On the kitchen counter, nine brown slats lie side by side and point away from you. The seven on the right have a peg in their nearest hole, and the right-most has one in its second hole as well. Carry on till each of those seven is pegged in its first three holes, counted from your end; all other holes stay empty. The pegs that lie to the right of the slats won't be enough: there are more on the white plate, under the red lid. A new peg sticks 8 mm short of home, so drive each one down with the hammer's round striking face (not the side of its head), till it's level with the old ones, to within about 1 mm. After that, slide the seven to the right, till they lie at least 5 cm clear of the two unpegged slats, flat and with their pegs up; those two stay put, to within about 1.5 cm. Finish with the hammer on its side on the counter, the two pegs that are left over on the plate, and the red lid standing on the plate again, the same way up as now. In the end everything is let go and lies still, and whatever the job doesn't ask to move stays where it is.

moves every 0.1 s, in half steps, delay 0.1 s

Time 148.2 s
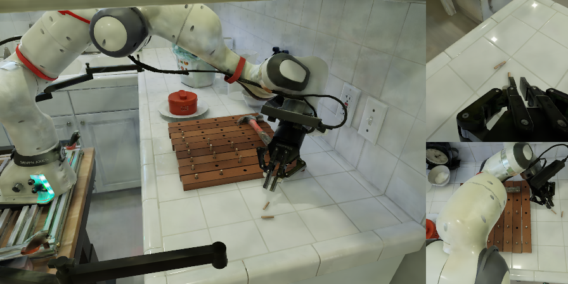C530 R535613386463571440416501554015e447527428

R502508490495502504500
R498502491
R497498493
R497500493
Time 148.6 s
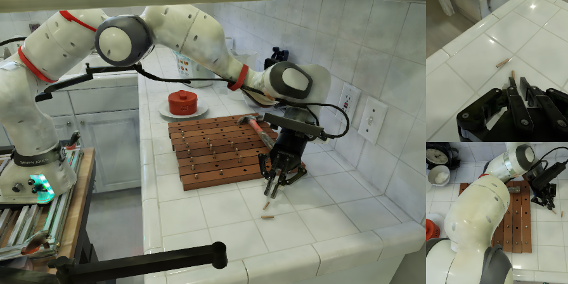C530 R536617384462571441416500554015e449531428

R497502493
R497502493
R498500494
R501496494
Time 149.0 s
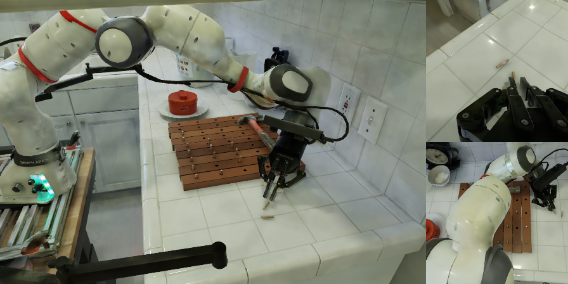C530 R535618383461570441416499555015e449532427

R502494496
R502492496
R503492497
R503492497
R502494499
R503494500
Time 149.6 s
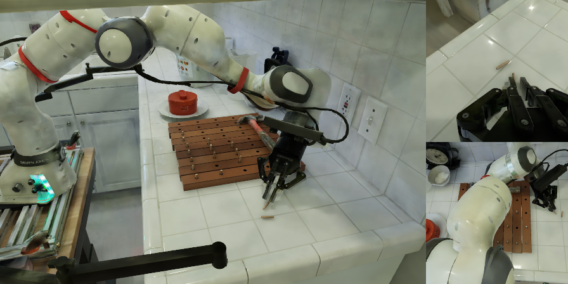C530 R535618383461570440416500555015e449532427

R503496503
R503498503
hold
hold
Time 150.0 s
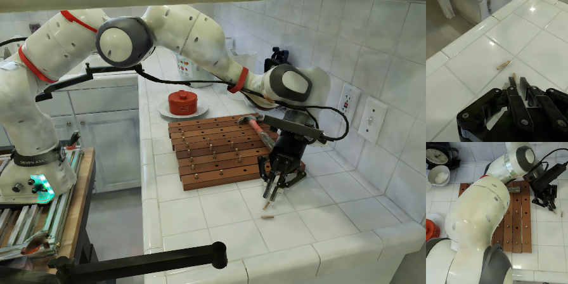C530 R535617383461569439416500554015e449532428

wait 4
R497506497
R495510494
R492514491
R490516490
R490518490
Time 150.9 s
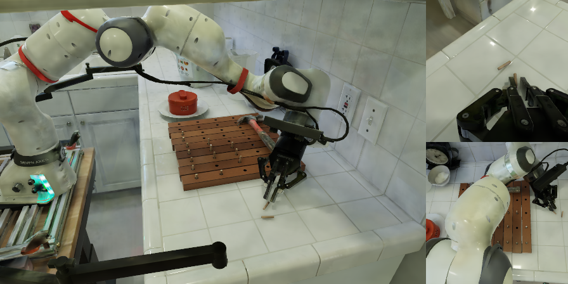C530 R535618382461569439416501554015e449532428

R491516492
R491512495
R493508498
R494504499
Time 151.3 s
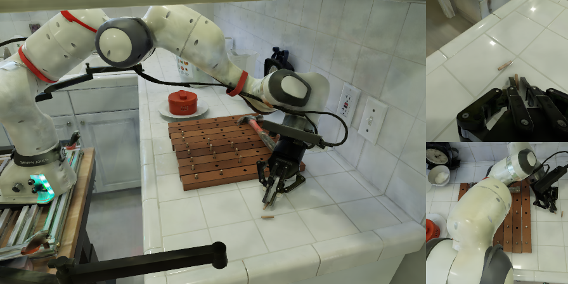C530 R534620381461569439416500554015e449532428

R494504499
R494504499
R494504499
R494504499
R494504499
R494504499
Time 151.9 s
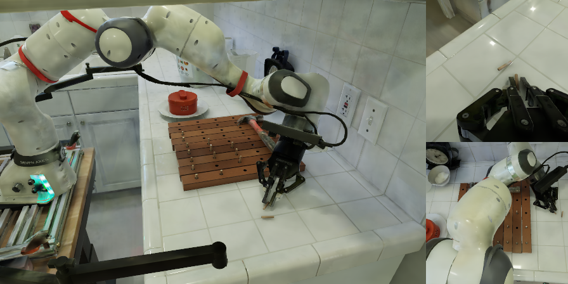C530 R534620381461569439416501554015e449532428

R494504499
R494504499
R494504499
R497504500
R497504500
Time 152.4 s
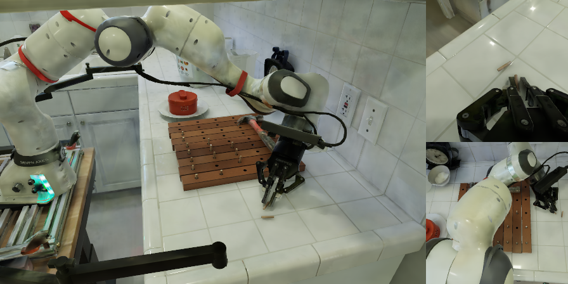C530 R534620381461569439416501555015e449532427

hold
hold
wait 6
R498502501500500500485
R498502501500500500485
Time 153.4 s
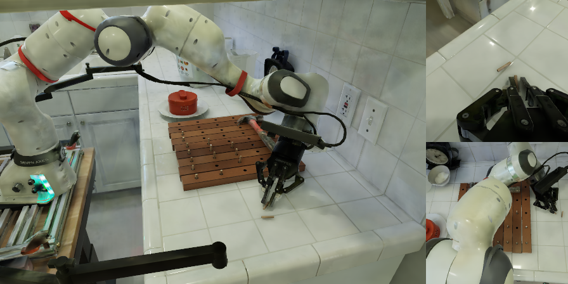C530 R534620381461569439416501555013e449531427

R501502502500500500489
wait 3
R503490500
R503478500
R488450504509498495497
R473420508517498492497
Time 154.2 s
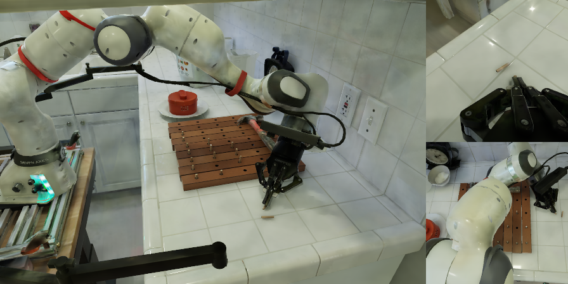C530 R533620381461570440416501555004e448529427

R447396517529496485496
R422380524541496480496
R400392532546494478497
R384412531548492480497
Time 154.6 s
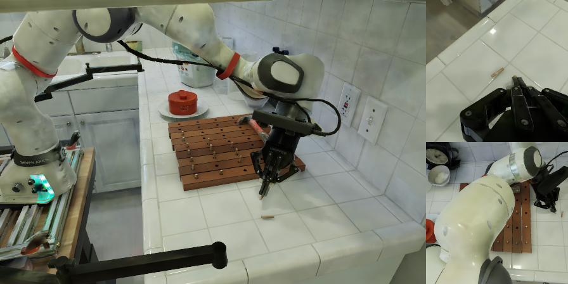C530 R530611382468579449416501554004e441515424

R399440527537490486497
R396462527537488486497
R399476530539488484497
R424482523531490488497
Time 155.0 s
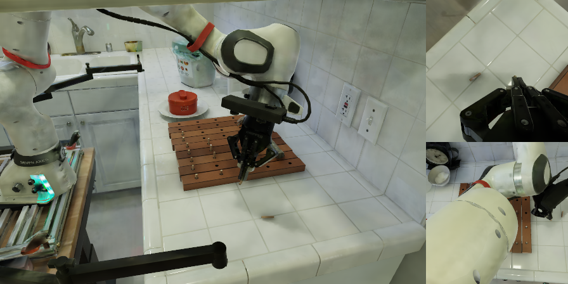C530 R517604386477591465415499553004e424495420

R424476520534490485497
R428472525539488481497
R427472530544486478497
R426468529545486476497
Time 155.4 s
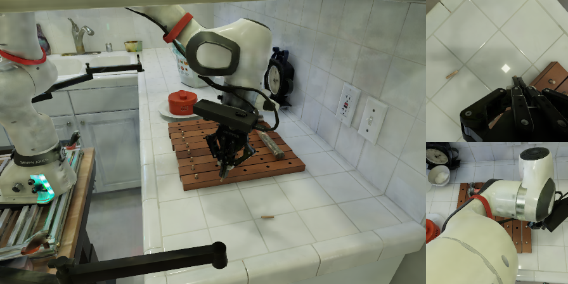C530 R505605390485597482414496551004e411486418

R434466533546486474497
R444468535547486472497
R460470540546486471497
R471472541546484471497
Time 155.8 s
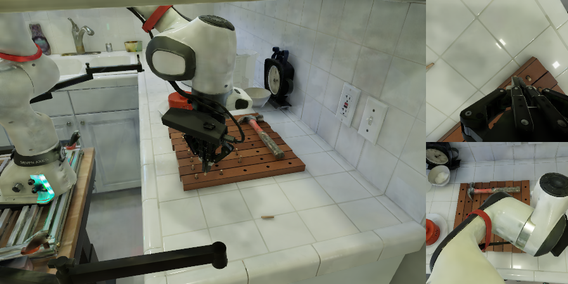C530 R495604395496600506412494547004e398480418

R487472544544484472497
R499472544545484469497
R511472545545486469497
R518474545545486469497
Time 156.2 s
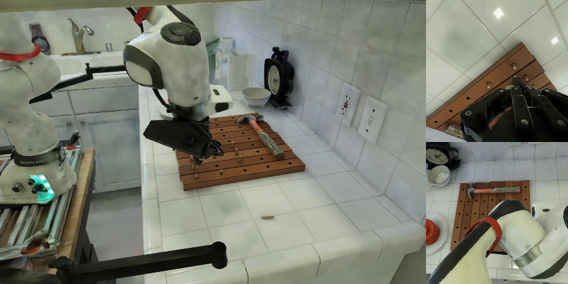C530 R491603403507595529410494543004e392478419

R523474548546484468497
R526472551547484470497
R533484548543484471497
R538496538538484474497
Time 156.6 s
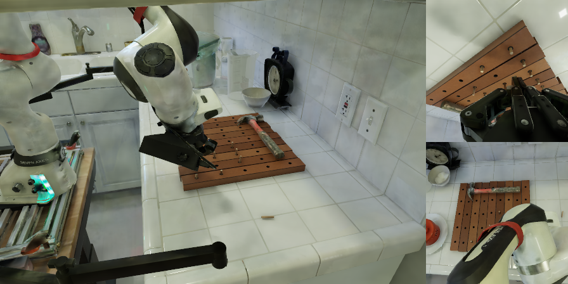C530 R491603410518585549409496541004e392478418

R540500527528486480497
R539504517522486482497
R543500512516488485497
R545496508515488483497
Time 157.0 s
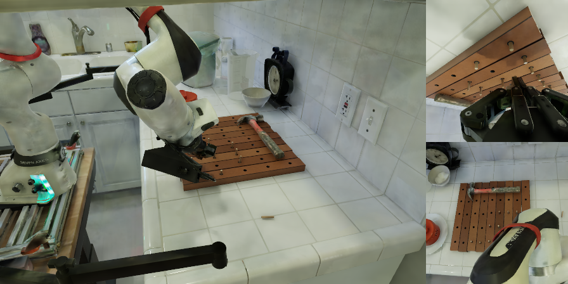C530 R491607415522578559408497539004e396480416

R545492505513488484497
R544490503512488486497
R542490502510488487497
R541492500510490487497
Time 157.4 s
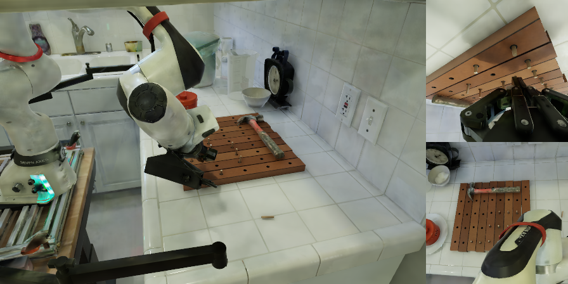C530 R492610416523576561407497538004e399481415

R540490499508490488497
R539486497508490488497
R539480497507490487497
R540476499507490487497
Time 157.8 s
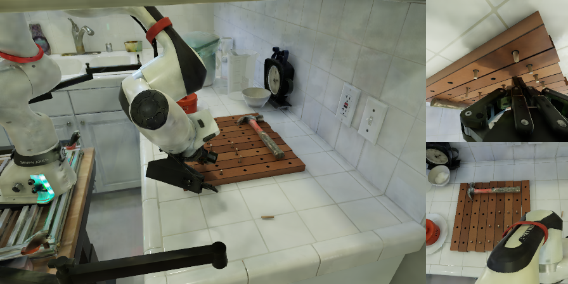C530 R492612416522575562407497537004e401482414

R540474499507490487497
R540474499506492488497
R533478496505492491497
R525484496504494492497
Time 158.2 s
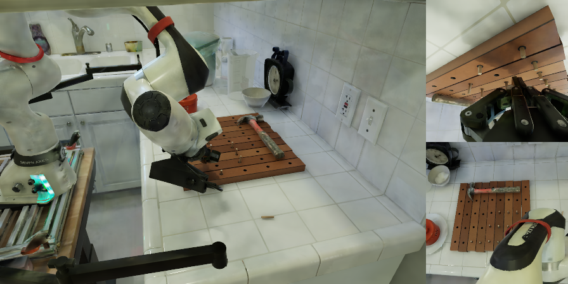C530 R495610416523573564407499535004e402482414

R516492497502496496497
R507498499
hold
R497500503
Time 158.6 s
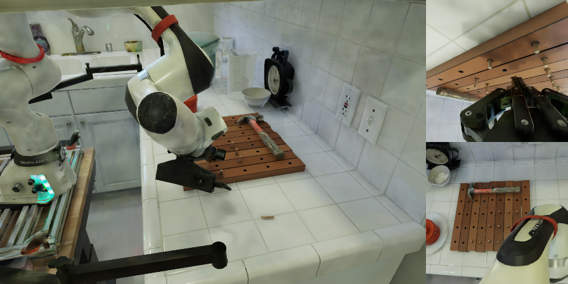C530 R498609415524572565406501533004e403483413

R495498504
R497498503
R497498503
R497498503
R497498503
R497498503
R496498501
R496498501
R496498501
R496498501
R503504500
R509508498
R510508497
R515512496
R520516497
R525518496
R529522495
R531522493
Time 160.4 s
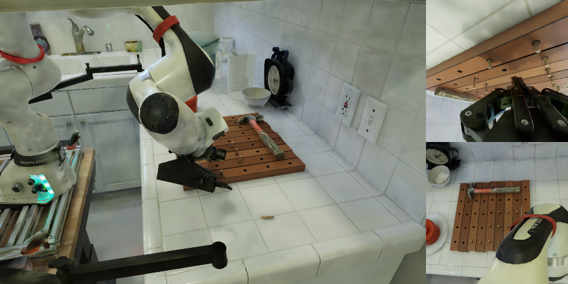C530 R498609416523572566405501533004e404483413

R531522493
R528522493
R526518494
R523516494
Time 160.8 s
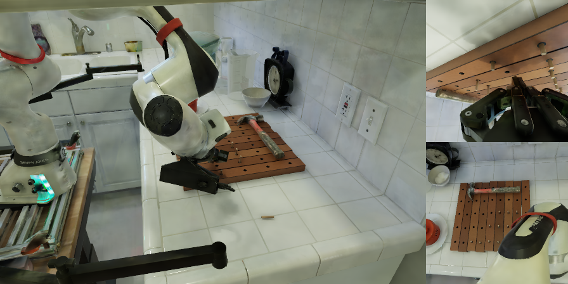C530 R499611416523572566405500533004e406484413

R523514494
R521514494
R521514494
R519514495
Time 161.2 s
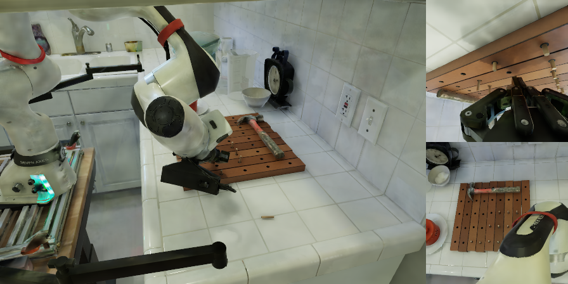C530 R500611416523572566406500533004e406485413

R513512497
R509508498
hold
hold
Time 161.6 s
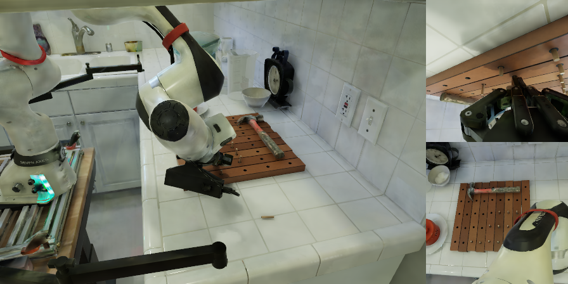C530 R502613415523572565406500533004e409486412

R497496500
R497496500
R497496500
R497496500
R497496500
R497496500
R497496500
R497496500
R496500501
R493504501
R491506502
R488510502
R488510502
R488510502
R496508501
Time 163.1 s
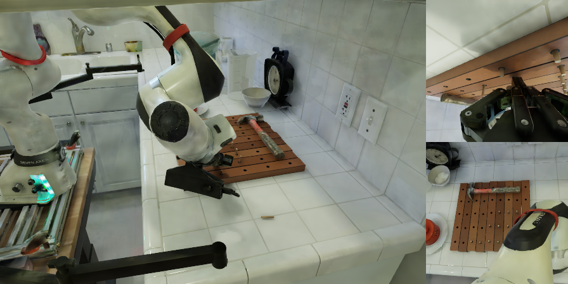C530 R502613415524572565406500534004e409486412

R502506499
R503506497
R502504499
R501502502
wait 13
R500502500502500499514
